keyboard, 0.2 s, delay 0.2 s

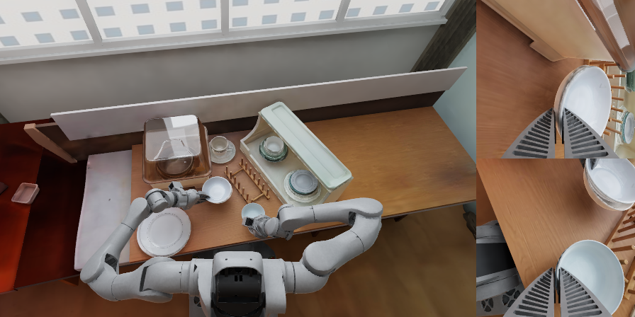R 96 1341 491, -26 89 36, 24 -30 92, 6. L -124 1336 632, 55 74 39, 60 -67 43, 11. Camera 1414, 2 84 55, 100 -3 0

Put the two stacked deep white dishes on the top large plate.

R> x6 L> d1 s1 x11
